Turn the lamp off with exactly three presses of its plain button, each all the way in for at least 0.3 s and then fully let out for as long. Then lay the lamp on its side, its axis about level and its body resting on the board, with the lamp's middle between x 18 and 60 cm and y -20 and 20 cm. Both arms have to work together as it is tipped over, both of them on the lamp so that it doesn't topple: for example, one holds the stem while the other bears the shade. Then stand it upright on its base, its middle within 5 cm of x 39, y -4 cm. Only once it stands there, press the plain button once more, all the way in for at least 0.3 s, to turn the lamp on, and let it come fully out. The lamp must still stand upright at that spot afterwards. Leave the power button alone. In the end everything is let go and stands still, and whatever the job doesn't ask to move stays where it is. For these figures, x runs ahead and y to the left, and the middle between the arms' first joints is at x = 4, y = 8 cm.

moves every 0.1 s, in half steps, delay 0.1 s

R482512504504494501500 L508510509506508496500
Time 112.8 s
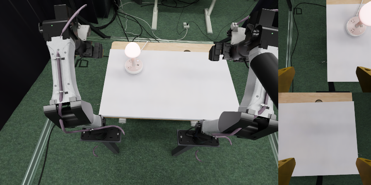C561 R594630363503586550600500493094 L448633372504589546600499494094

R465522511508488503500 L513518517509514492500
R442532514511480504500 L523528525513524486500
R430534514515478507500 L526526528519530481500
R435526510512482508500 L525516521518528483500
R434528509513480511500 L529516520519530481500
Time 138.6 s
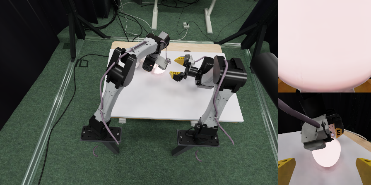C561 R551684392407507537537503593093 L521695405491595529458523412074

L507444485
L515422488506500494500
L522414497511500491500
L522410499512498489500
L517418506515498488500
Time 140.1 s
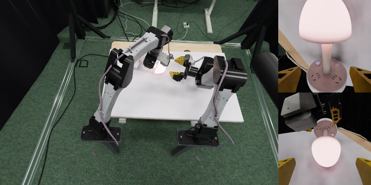C561 R551684392407507537537503593093 L522682402493595531458525413074

L498508499
L498508499
L498508499
L500508500
L500508500
L500508500
L500508500
L500508500
L497530508497500497500
L497550516496502494500
L494552511495502496500
L487562502489502501500
L484564505489502501500
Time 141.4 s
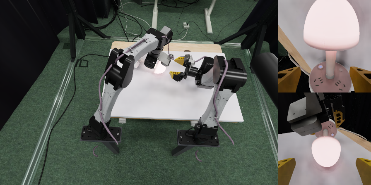C561 R551684392407507537537503593093 L524685404496594533459529413074

L485564506489502501500
L482566502487502500500
L485556499489502501500
L485552499489502501500
L487550500489502501500
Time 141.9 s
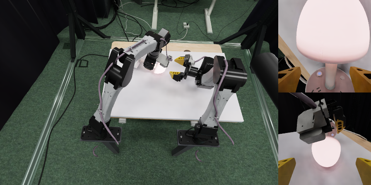C561 R551684392407507537537503593093 L524690406498595532459529413074

L487552500489502501500
L485554499489502502500
L484554499491502503500
L486546497491502503475
L485540495491502503475
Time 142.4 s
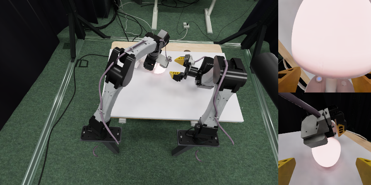C561 R551684392407507537537503593093 L524693407499595531459528413062

L485536495491502503488
L485534495491502501500
L485534495491502501500
L485534495492500504500
L489526496493500502500
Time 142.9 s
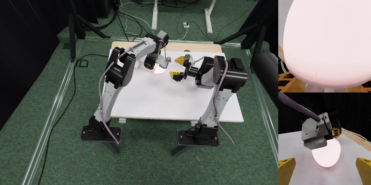C561 R551684392407507537537503593093 L523695406499595530459527413050

L494518498
L498510499
hold
hold
hold
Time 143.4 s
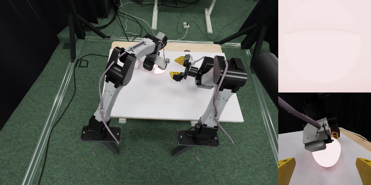C561 R551684392407507537537503593093 L522697406499596527459524412050

R510502478497498495500 L500500500500500500460
R518504453496496488500 L500500500500500500460
R528498436507494479500 L500500500502500501470
R532488431526490473500 L500500500502500501479
R531488439540488469500 L500500500502500501479
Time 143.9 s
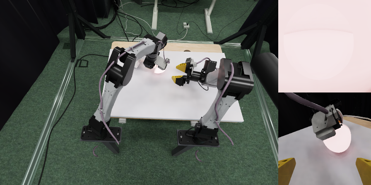C561 R555688379407519533537528588093 L522698406499596527459524412022

R533486452549486466500 L498486499499500502479
R536488455546486463500 L498472499
R537496458543486462500 L499460502
R539502460538486462500 L512448502502500488490
R537506458531486464500 L525436502502498475490
